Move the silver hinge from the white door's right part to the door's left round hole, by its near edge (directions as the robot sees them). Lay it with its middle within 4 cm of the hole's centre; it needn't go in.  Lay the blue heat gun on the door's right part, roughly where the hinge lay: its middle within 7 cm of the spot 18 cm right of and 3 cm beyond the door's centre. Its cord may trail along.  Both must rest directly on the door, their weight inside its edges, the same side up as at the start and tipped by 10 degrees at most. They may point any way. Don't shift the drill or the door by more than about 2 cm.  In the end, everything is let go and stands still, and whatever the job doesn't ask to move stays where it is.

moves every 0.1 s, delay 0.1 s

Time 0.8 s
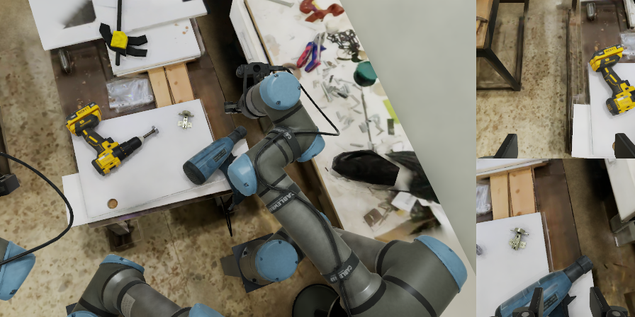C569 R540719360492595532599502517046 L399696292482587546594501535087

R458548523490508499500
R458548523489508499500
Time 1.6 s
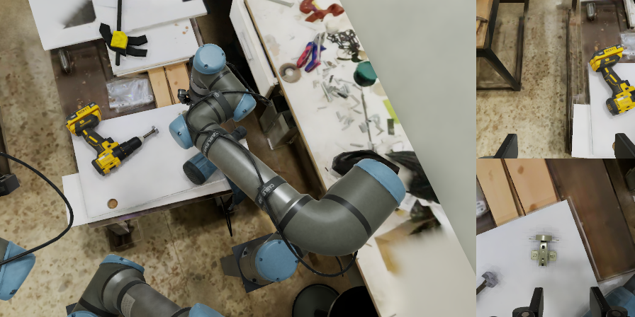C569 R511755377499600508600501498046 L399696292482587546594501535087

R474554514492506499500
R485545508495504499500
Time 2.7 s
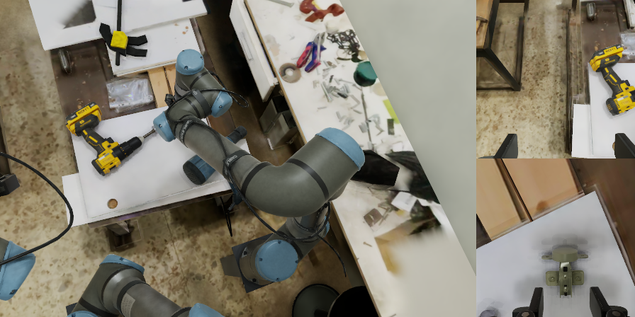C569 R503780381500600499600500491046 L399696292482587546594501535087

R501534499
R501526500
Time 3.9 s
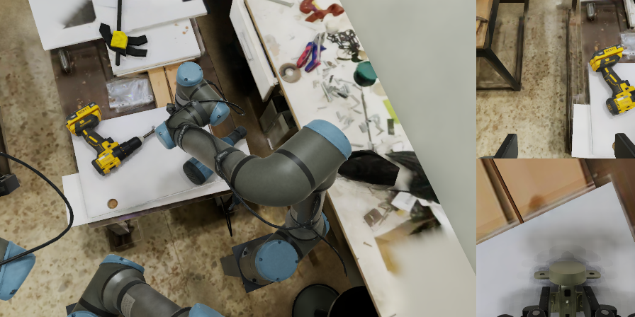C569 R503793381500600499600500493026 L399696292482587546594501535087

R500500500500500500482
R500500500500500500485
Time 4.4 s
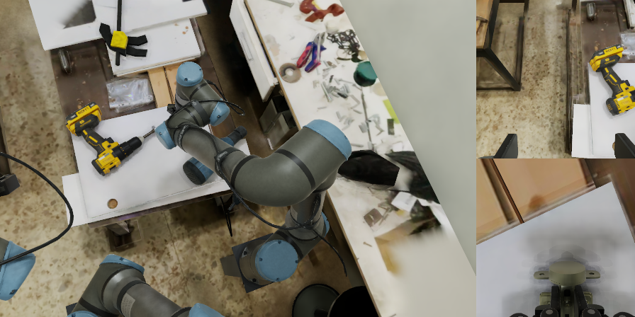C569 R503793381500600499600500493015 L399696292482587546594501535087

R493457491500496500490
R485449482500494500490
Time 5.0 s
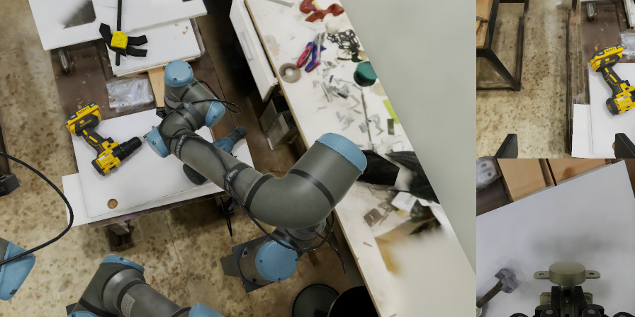C569 R493775368500600499600500502015 L399696292482587546594501535087

R458499442500494500490
R458499442500494501490
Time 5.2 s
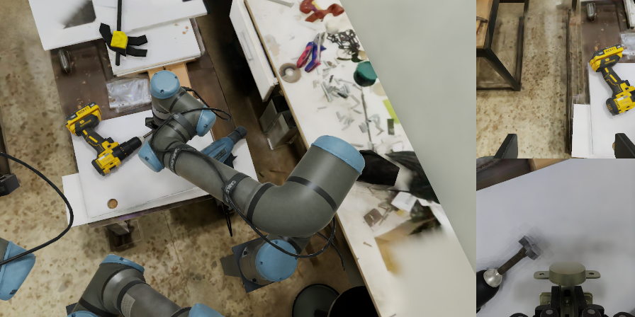C569 R486775357501600499600499506015 L399696292482587546594501535087

R458499442500494500490
R458498442500495500490
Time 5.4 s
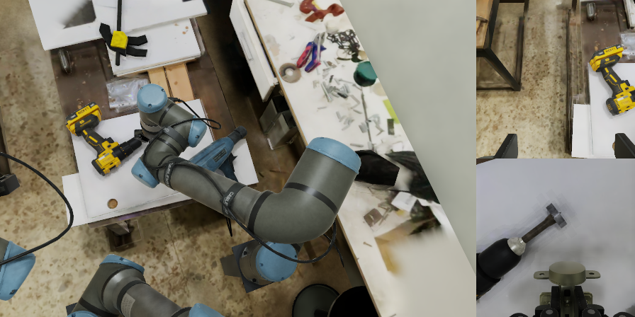C569 R478775347501600499600500510015 L399696292482587546594501535087

R458499442501494500490
R459499443500494501490
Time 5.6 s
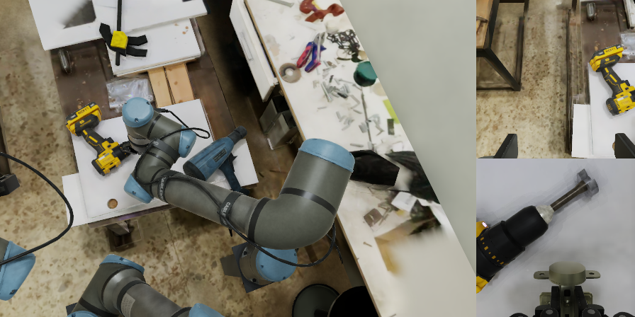C569 R471775337501600499599499513015 L399696292482587546594501535087

R459499442500494501490
R459498442500494501490
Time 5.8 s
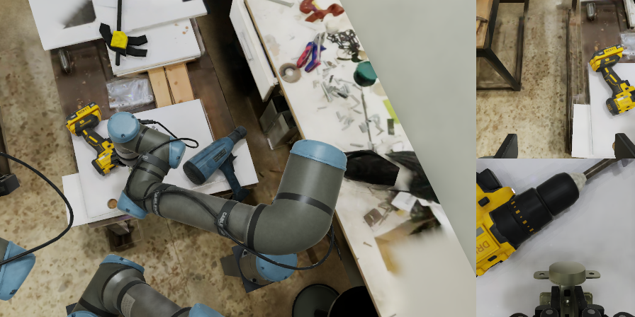C569 R464775326501600499599500517015 L399696292482587546594501535087

R459507443500494500490
R460517446500493500490
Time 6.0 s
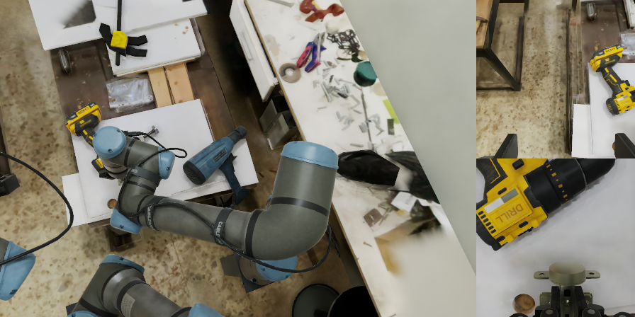C569 R456775316500600499598500521015 L399696292482587546594501535087

R470532460500496500490
R479540473
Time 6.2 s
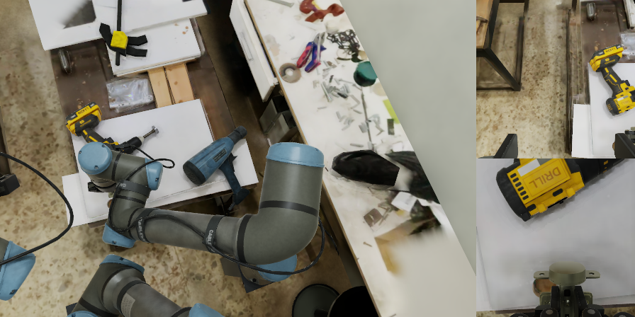C569 R449779307501600499597500524015 L399696292482587546594501535087

R492537489
R496528494
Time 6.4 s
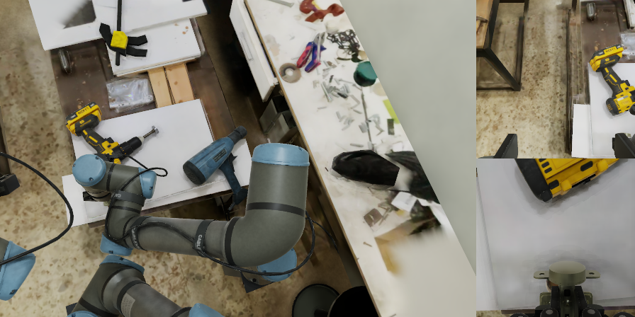C569 R446786303500600499597500525015 L399696292482587546594501535087

R499517499
R499515499
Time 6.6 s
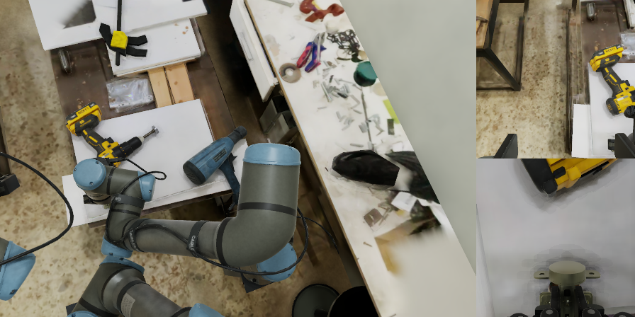C569 R446791302500600499597500525015 L399696292482587546594501535087

R500508500
R500503500
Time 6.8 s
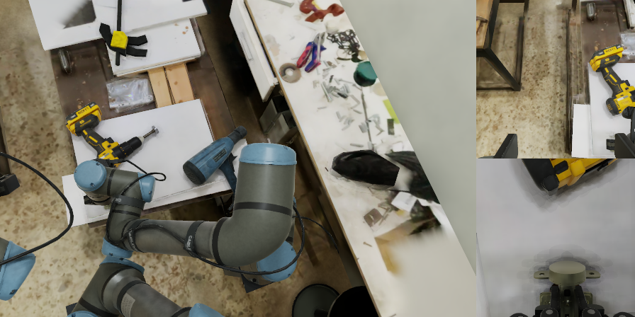C569 R446793302500600499597500525015 L399696292482587546594501535087

hold
hold
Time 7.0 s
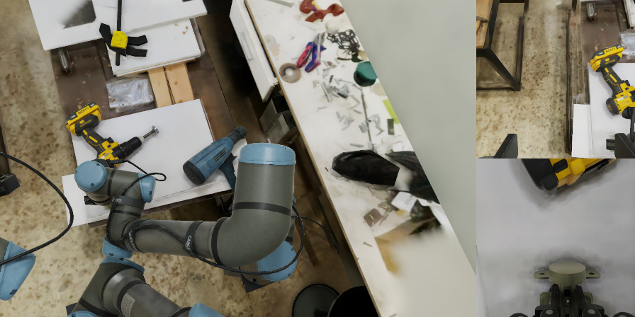C569 R446793302500600499597500525015 L399696292482587546594501535087

hold
hold
R500499500500500500523
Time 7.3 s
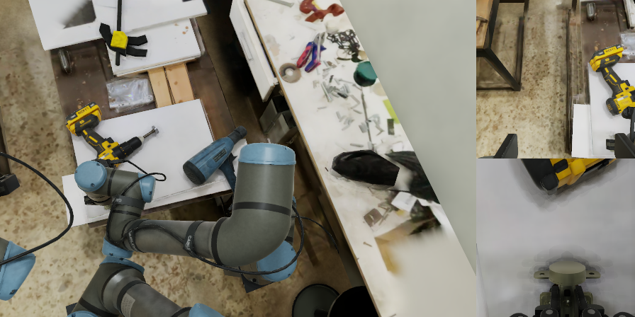C569 R446793302500600499597500525015 L399696292482587546594501535087

R500499500500500500523
R500499500500500500523
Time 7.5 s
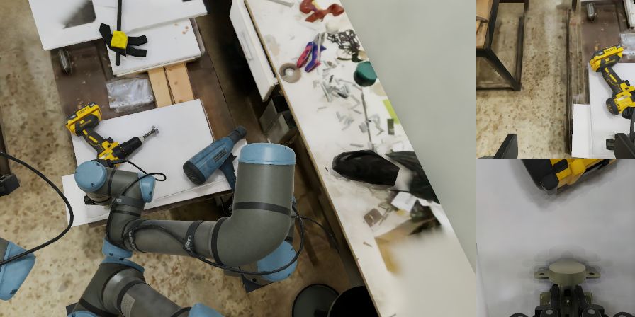C569 R446793302500600499597500525019 L399696292482587546594501535087

R500499500500500500516
R500499500500500500505
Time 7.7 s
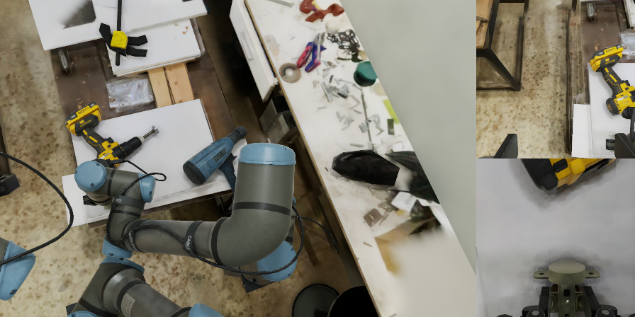C569 R446793302500600499597500525036 L399696292482587546594501535087

hold
hold
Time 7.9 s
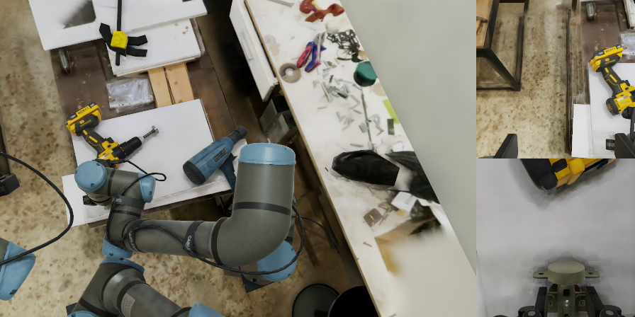C569 R446793302501600499597500525038 L399696292482587546594501535087

hold
R500487500
R500474500
R502453501501498502540
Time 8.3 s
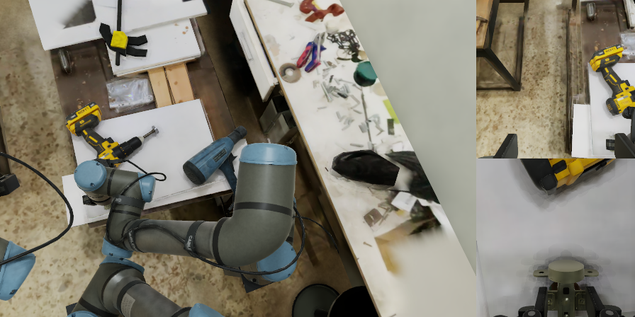C569 R446791302501600499597500525038 L399696292482587546594501535087

R504443501502497503540
R515436504503494505540
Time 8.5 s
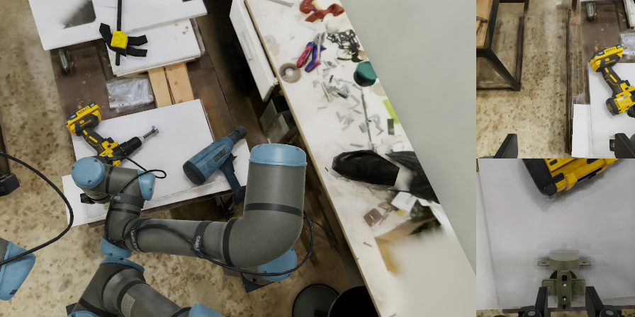C569 R446782302500600500597501526044 L399696292482587546594501535087

R524437507504494505539
R542449512504493506527
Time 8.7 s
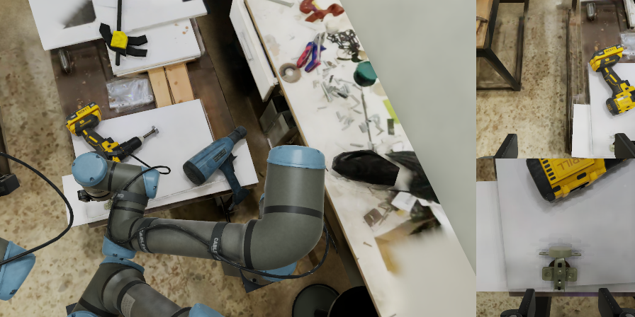C569 R449771303496600502596503529067 L399696292482587546594501535087

R553460515504494506515
R564478518503493505500
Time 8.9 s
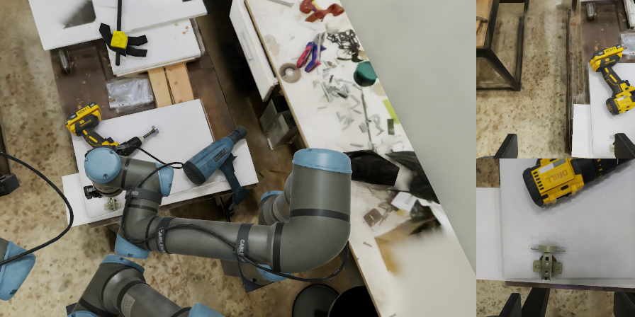C569 R456761305493600504594506533086 L399696292482587546594501535087

R566486519503494505500
R568497520503494504500
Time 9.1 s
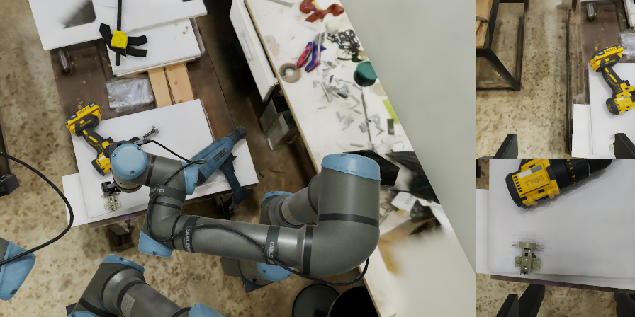C569 R468757308489599506592508538088 L399696292482587546594501535087

R568498519503495505500
R568500519503495504500
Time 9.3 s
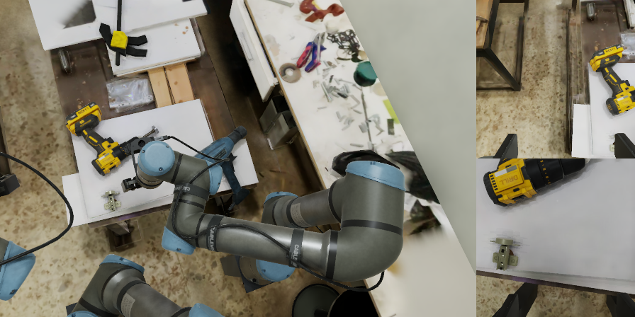C569 R480757311486599507591510541088 L399696292482587546594501535087

R568500519503495504500
R568501519503495504500
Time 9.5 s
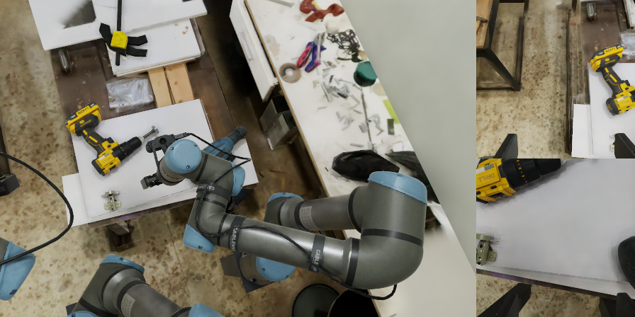C569 R493756315483598509589511544088 L399696292482587546594501535087

R569501519503495505500
R568501519503495505500
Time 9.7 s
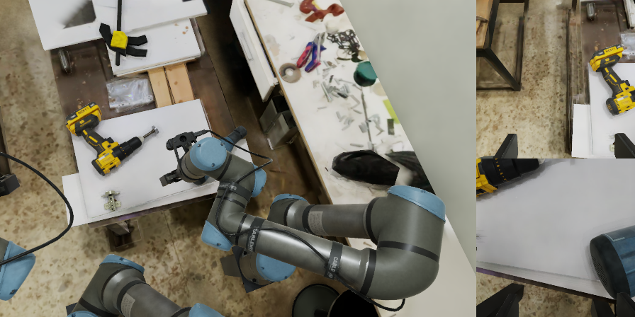C569 R502756317481598510588512546088 L399696292482587546594501535087

R568501519503495504500
R567505519503495504500
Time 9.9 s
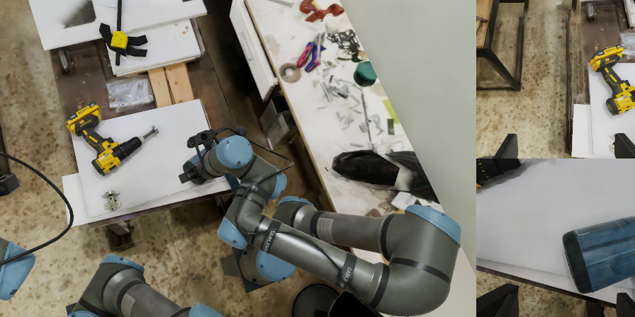C569 R517756322477597511585515550088 L399696292482587546594501535087

R568510518503495504500
R562520517503495505500
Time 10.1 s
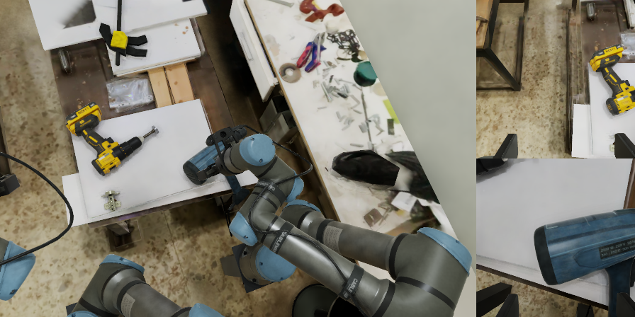C569 R529757325474596512583516553088 L399696292482587546594501535087

R556526515502495504500
R541527511502496503500
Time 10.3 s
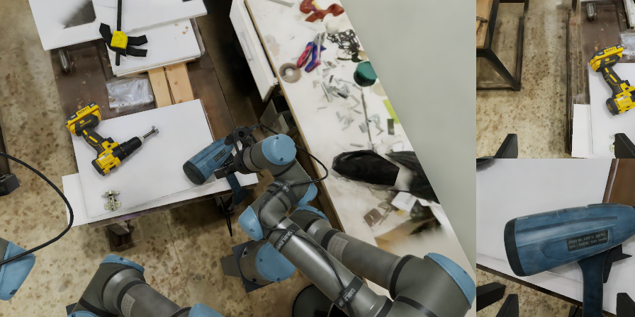C569 R541761328471595513581517556088 L399696292482587546594501535087

R530523508501497502500
R513513503
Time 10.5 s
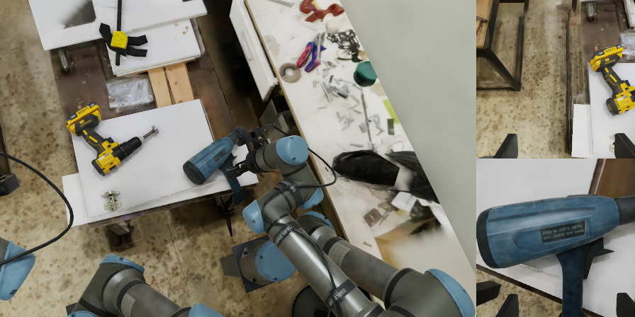C569 R548765330469594514579518558088 L399696292482587546594501535087

R506507501
hold
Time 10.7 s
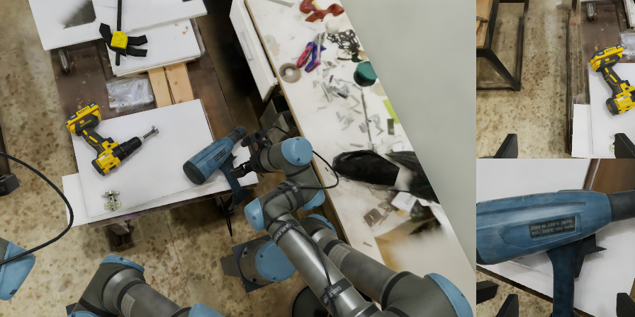C569 R550767331468594514579518559088 L399696292482587546594501535087

hold
hold
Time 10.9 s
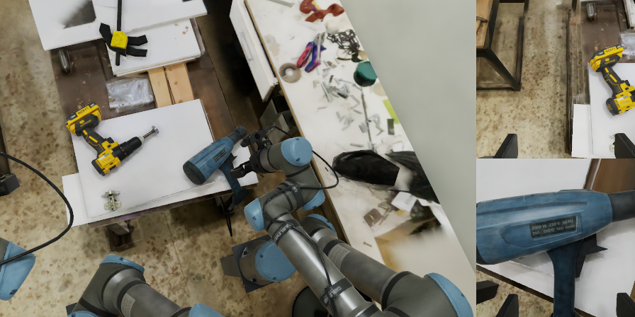C569 R550768331468594514579518559088 L399696292482587546594501535087

hold
R497511502
R493521504
R487537506501500501500
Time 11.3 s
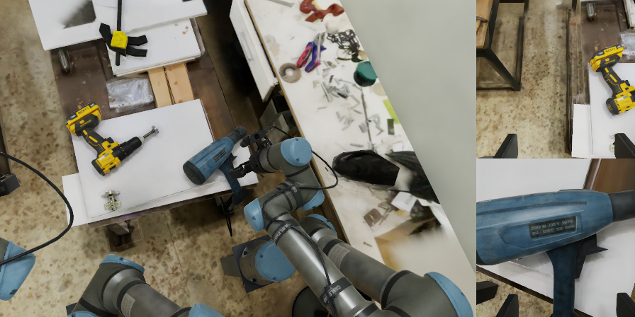C569 R550769331468594514579518559088 L399696292482587546594501535087

R483544507
R484545507
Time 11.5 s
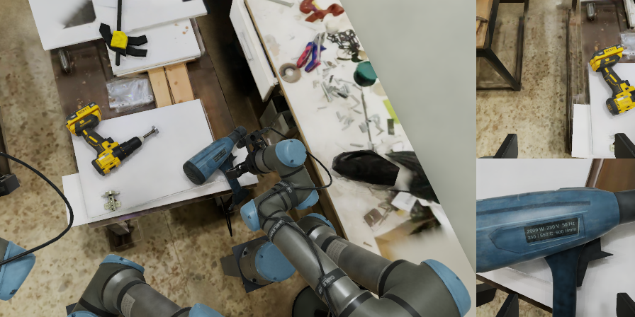C569 R547776332467593514579518559088 L399696292482587546594501535087

R486538506
R490528504
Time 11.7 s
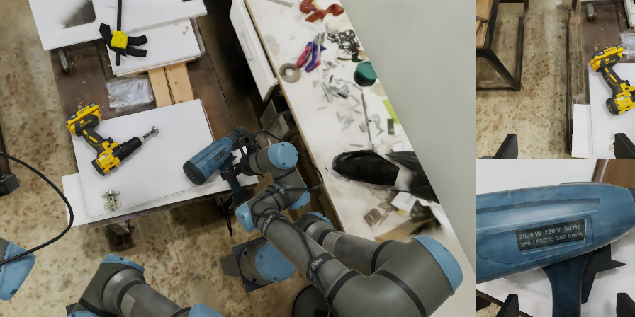C569 R544784334467593515579518559088 L399696292482587546594501535087

R492522503
R494516502
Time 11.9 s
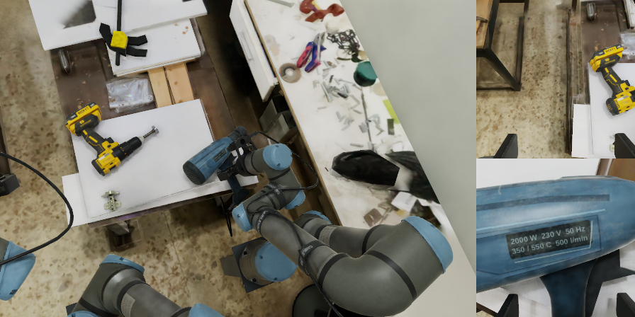C569 R543789334467593515579518559088 L399696292482587546594501535087

R495515502
R497509501
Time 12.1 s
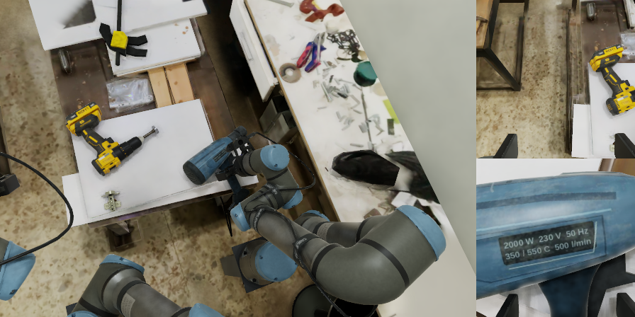C569 R542792335467593515579518559088 L399696292482587546594501535087

R499504501
R499500500
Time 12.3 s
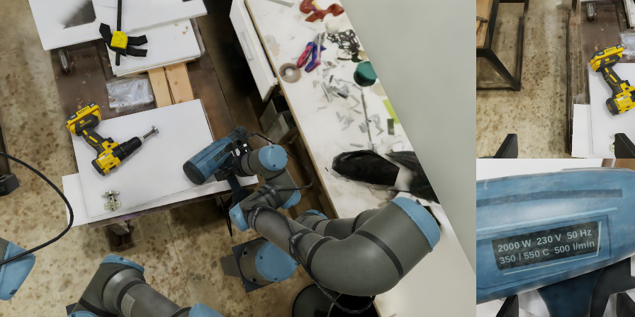C569 R541794335467593515579518559088 L399696292482587546594501535087

hold
R499500500500500500460
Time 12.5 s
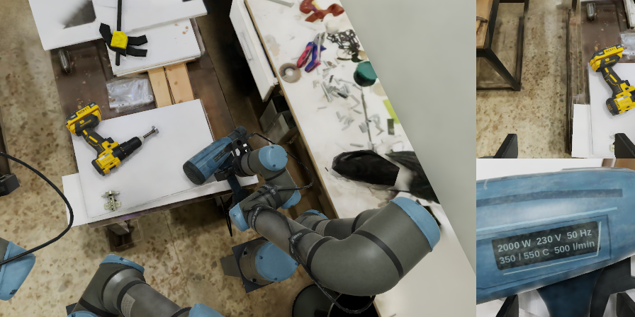C569 R541794335467593514579518559088 L399696292482587546594501535087

R500499500500500500460
R500499500500500500460
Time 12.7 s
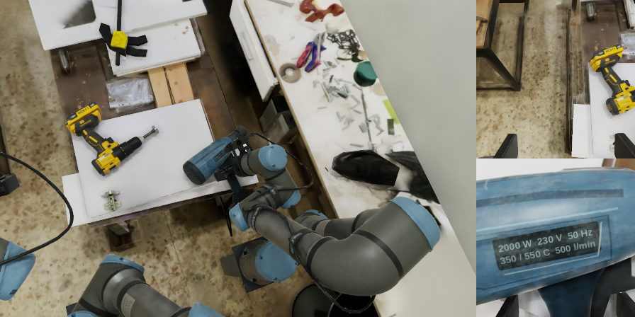C569 R541794335467593514579518559081 L399696292482587546594501535087

R500500500500500500460
R500500500500500500460
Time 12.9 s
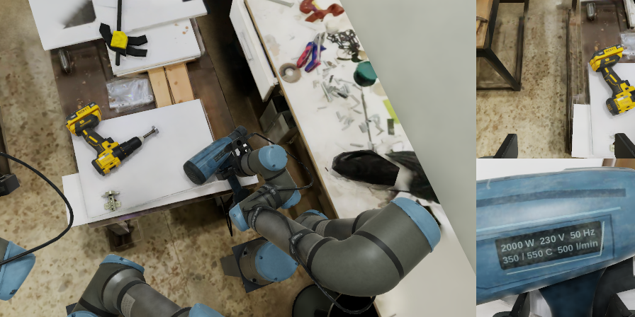C569 R541793335467593514579518559070 L399696292482587546594501535087

R500500500500500500460
R500500500500500500460
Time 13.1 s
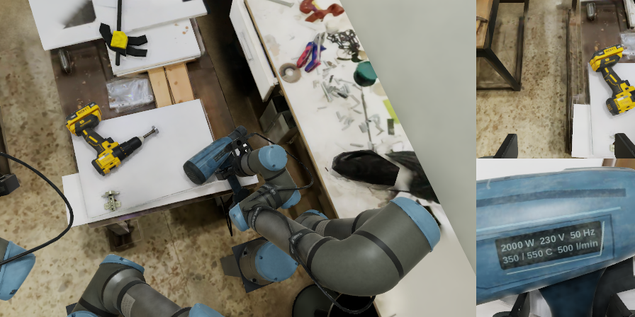C569 R541793335467593514579518559070 L399696292482587546594501535087

hold
R500489500
R500479500500499500490
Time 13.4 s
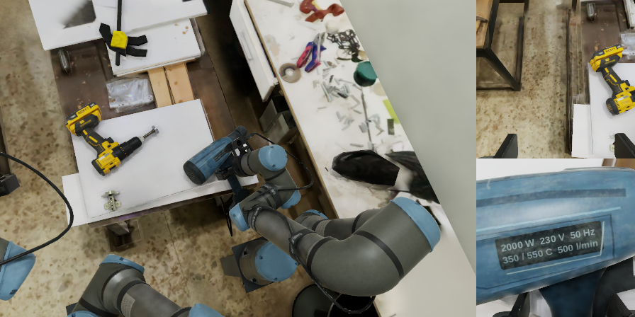C569 R541793335467593514579518559070 L399696292482587546594501535087

R496464504500494499490
R493458507499490498490
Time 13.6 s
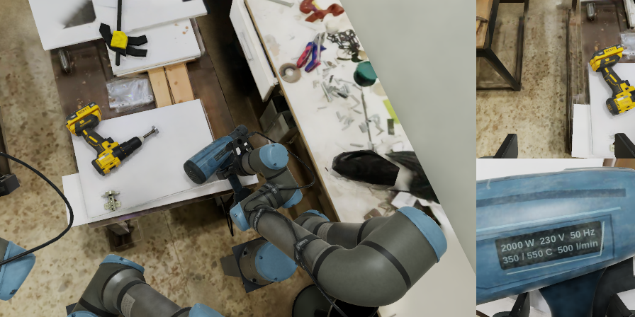C569 R541789335468594514578518560070 L399696292482587546594501535087

R481462521499486497490
R473472531498485497490
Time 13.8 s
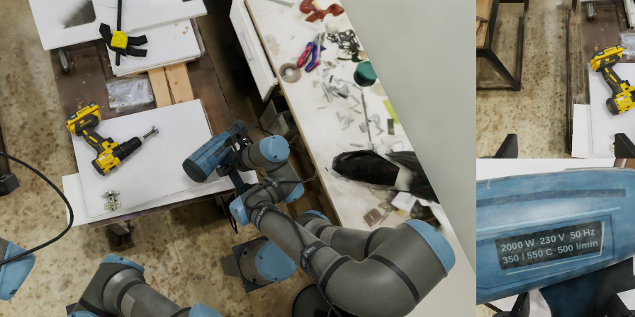C569 R540782337468594511574517565070 L399696292482587546594501535087

R464488541498485497490
R462495542498487497490
